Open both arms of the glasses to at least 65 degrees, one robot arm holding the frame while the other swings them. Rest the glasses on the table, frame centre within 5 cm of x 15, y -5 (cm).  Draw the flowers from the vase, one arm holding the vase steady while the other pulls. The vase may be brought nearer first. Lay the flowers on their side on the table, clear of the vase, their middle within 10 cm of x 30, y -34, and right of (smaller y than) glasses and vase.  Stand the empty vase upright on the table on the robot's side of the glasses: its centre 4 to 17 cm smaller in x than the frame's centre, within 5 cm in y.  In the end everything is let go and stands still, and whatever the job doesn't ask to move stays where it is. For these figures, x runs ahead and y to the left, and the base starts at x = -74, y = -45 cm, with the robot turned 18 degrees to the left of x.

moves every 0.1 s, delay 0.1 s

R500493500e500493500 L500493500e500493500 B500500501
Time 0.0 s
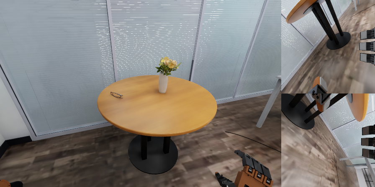C528 R613681361486577562401494485114e609645245 L400698338472527592596505528121e387643248 E500528

R501487499e500486500 L501488498e501486499
R501483499e500482500 L501484498e501483499
R501483500e500483500 L501484498e500483499
R501483500e500482500 L501484498e500483499
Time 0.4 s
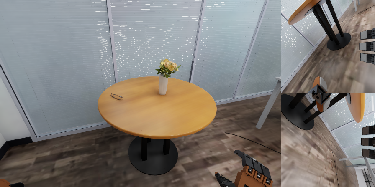C527 R616678361486577562401494485114e612642245 L403694338472527592596505528121e390640247 E500528

R501482500e500482499 L501483499e501482500
R501482499e500482499 L501483499e501482500
R501483499e500482500 L500484499e500482500
R501483500e500482500 L501484499e500482500
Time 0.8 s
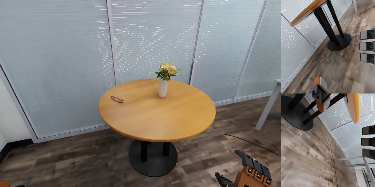C528 R612677361487577563401494487114e607642245 L400694341473527592596505526121e385640251 E500528

R501482500e500482500 L501483499e501483499
R501482499e500482499 L500483498e501482499
R501483499e500482500 L500484498e500483499
R501483500e500483500 L501484499e500483500
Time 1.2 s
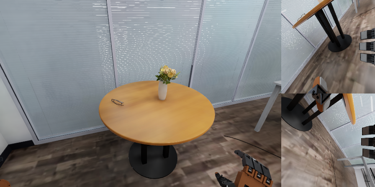C527 R616678359486577562401494485114e612643244 L403695337472527592596505528121e390641247 E500528

R501483500e500483500 L501483499e500483500
R501483500e500482500 L501483499e501482500
R501482500e500482500 L501484498e501482499
R500482499e500482499 L501484498e500482499
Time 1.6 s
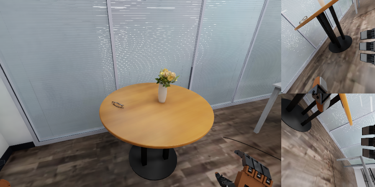C528 R614679360486577562401494486114e609643244 L401696338472527592596505527121e387642248 E500528

R501483499e500482500 L501483499e500482500
R501483500e500482500 L500483499e501482500
R501482500e500482500 L500483499e501482500
R501482499e500482499 L501484498e500482499
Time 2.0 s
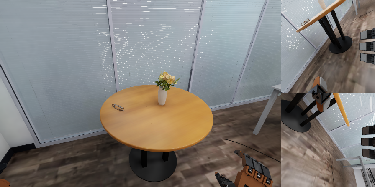C528 R612681357488577563401494488114e605646241 L399698341475527593597505525121e383644251 E500528

R501483499e500482499 L501484498e500482499
R501483500e500483500 L500483499e501483500
R501483500e500482500 L500483499e501483500
R500483499e500482500 L501484499e500482499
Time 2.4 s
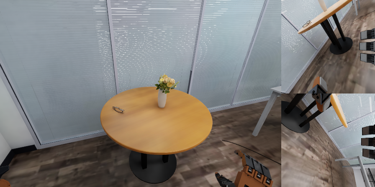C527 R614677359486577562401494486114e609642243 L401694338473527592596505527121e387640247 E500528

R501484499e500483499 L501485498e500483499
R501490500e500491499 L500492498e501491499
R500497500e500497500 L501498499e501497500
Re500500500 Le500500500
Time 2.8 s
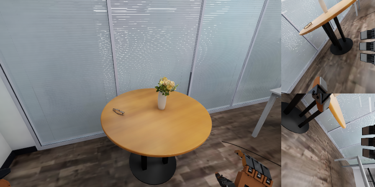C527 R616678362486577563401494486114e612642246 L403694340472527592596505527121e390640249 E500528

Re500500499 Le500500499
Re500500499 Le500500499
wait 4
R496498498499501502500 L499499499500499500492
R492496497498503505500 L498499499499499499492
R483493494497506511500 L497499499499498498500
R476491491495509515500 L497498497498497497500
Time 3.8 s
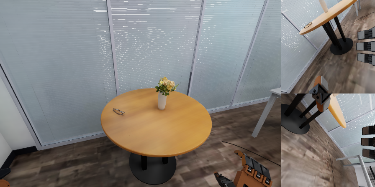C527 R613676361484577562401488489114e610642244 L403695340472528592596504528114e390640249 E500528

R468488489494511519500 L495498496498495496500
R463485488493512523500 L494498496498494496500
R460485487492512525500 L493497495497493495494
R459485486493512525500 L492496494496493494494
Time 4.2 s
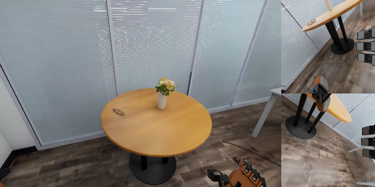C527 R600671356471577557409460508114e597642239 L401694339467533588594500535110e390641249 E500528

R460485486492512525500 L490496493496492493496
R459484487492511525500 L489496492495491493495
R460484487492510525500 L488495492495490492500
R460484487491510525500e470489519 L489494492495490491500
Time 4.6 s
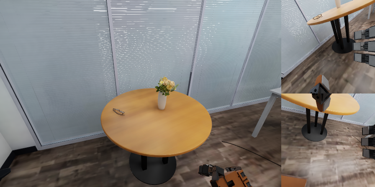C527 R583665350454571554432433530114e578638240 L396692336460542581588493547103e391641249 E500528

R460485487491509525500e477489525 L488493492495490492492
R459484488492508526500 L488491493496490492492
R460484487491508526500 L488491493496491491496
R461485487490508525500e481485525 L488490492495491491495
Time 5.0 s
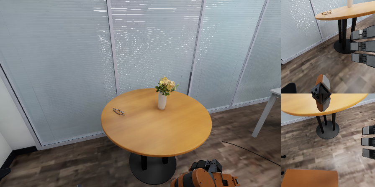C527 R566659344437557552466419547114e566633248 L391689332454554571578486561091e391641250 E500528

R460484487491507526500e493489531 L487489493495491491496
R460485486491507526500 L487488493496491491495e491499497
R461484487490506526500 L486486493496491491496e489499495
R461484487490505526500e499490525 L486485494497491490495
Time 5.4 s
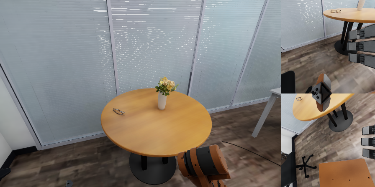C527 R550653338424538553504421561114e560628258 L386684329454565560567481572081e389641251 E500528

R461484487490504526500 L486485493496491490496
R461485487490504526500 L487484493496492490493
R461484487490504526500 L486482494497492490496e484498492
R460484486489502526500 L486481494497493490493e480490485
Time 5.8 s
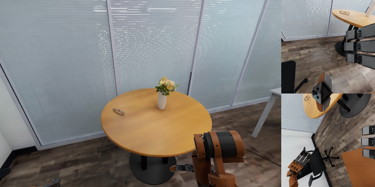C527 R533646332417514554536439571114e560624265 L380678326458576550553476581069e387640251 E500528

R461484486489501526500 L485480493498493490495
R461484486490501526500 L485478492497493490494
R460484485490501526500 L485477493497493490496
R460484485489500527500 L486476494498494490494e483496489
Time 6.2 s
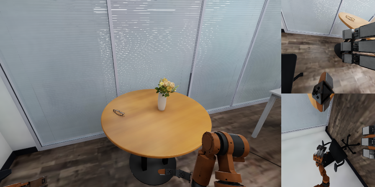C527 R513646325418491557557469577114e556628263 L370676321465584542540473588057e377642248 E500528

R460484485489500527500 L486475494499494489500e479495484
R461485486489500526500 L485476492498495489500
R461484486489499526500 L486477493499496491493
R461484486489499526500 L488478495499496492493e487496489
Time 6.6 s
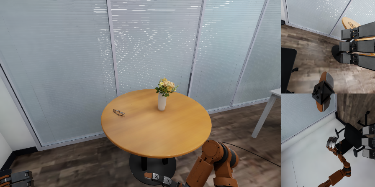C527 R496639319426470560561506579114e557629259 L364666319476590536528471591050e371641245 E500528

R461485486489498526500 L490482495499496493500e486495483
R462485486488497526500 L491484496500497494500
R468486488490498522500 L494487496500498495496
R472488490492499519500 L495489497500498496500e491496488
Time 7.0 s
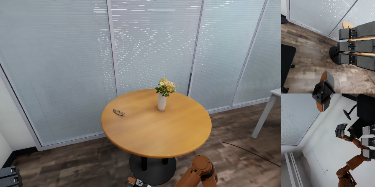C527 R480634313439455565550541576114e557630254 L361658317484592535521469593044e367639241 E500528

R481492494494499513500 L496493498499498497500e490495484
R489496496496499507500 L497496498
R495498498499500503500e507504501 L499498499
Re507504501
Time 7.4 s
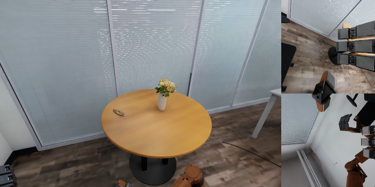C527 R472631310446450568541555573114e557631252 L359656316487593534518469593042e364639238 E500528

hold
hold
B505501497
B509503494
B514504492
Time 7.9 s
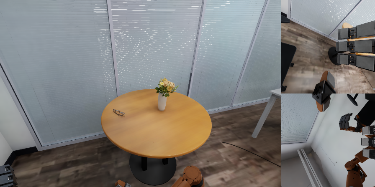C527 R472630310446450568541555573114e558632253 L359656316487593534518469593042e364639239 E500528

B517505489
B519506488
B519507487
B519507487
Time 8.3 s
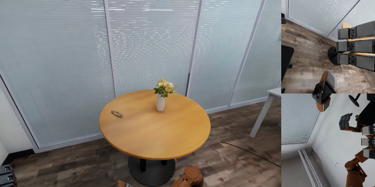C527 R474629311446450568541555573114e560630253 L361654318487593534518469593042e366637240 E500528

B519507487
B519507487
B519507487
B519507487
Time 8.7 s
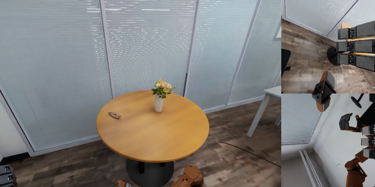C528 R470632313447450568542555573114e555633254 L357657320487593534519469593042e361640242 E500528

B519507487
B519507487
B519506487
B519506487
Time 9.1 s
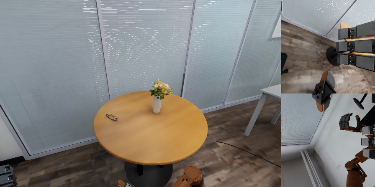C528 R473630311446450568541555573114e559631253 L360655317487593534518469593042e365638239 E500528

B519506487
B519507486
B519507486
B519507487
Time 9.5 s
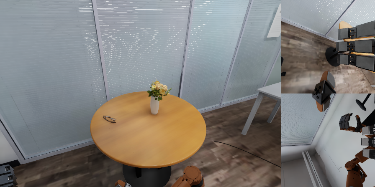C527 R474629313447450568541555573114e559631254 L361655320487593534519469593042e365638242 E500528

B519507487
B519507487
B519507487
B519507487
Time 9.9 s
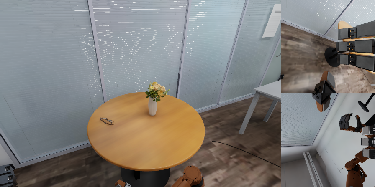C528 R473628316447450568541555573114e558629257 L360653323487593534519469593042e364636245 E500528

B519507487
B519507487
B519507487
B519507487
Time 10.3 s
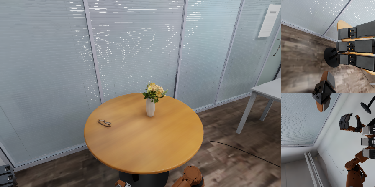C528 R471628308446450568541555573114e557630250 L358654315487593534518469593042e363636237 E500528

B519507487
B519507487
B519507487
B519507487
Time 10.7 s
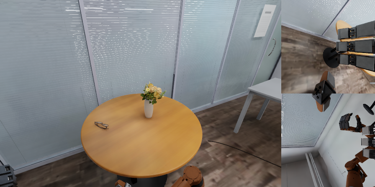C527 R471631310447450568542555573114e556633251 L358657318487593534519469593042e362639240 E500528

B519507487
B519506487
B519506487
B519507486
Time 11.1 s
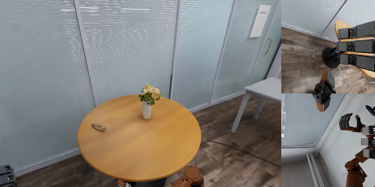C528 R473632311446450568541555573114e559633253 L360657316487593534518469593042e365640238 E500528

B519507487
B519507487
B519507487
B519507487
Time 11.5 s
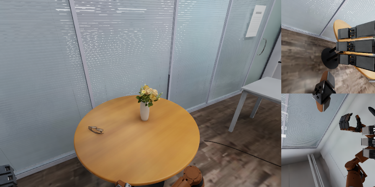C528 R471629307445450567540555574114e557630250 L358654312486593534517469593042e364637234 E500528

B519507487
B519507487
B519507487
B519507487
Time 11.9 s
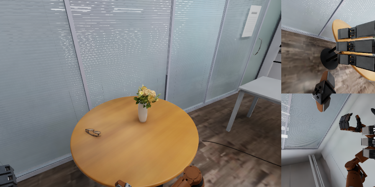C527 R472628312446450568541555573114e558629254 L359653318487593534518469593042e364636240 E500528

B519507487
B519507487
B519507487
B519507486
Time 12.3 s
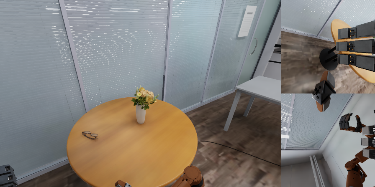C527 R473630311446450568541555573114e559632253 L360655318487593534518469593042e365638240 E500528

B518507486
B518507487
B518507487
B519507487
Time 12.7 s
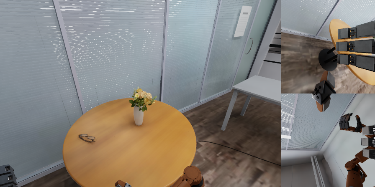C528 R473629312447450568542555573114e558630253 L360654319487593534519469593042e364637241 E500528

B519507487
B519507487
B519507487
B519507487
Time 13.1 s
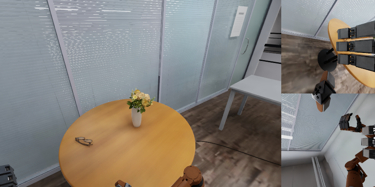C527 R472632311447450568542555573114e557633252 L359657318487593534519469593042e363640240 E500528

B519507487
B519507487
B519507487
B519506487
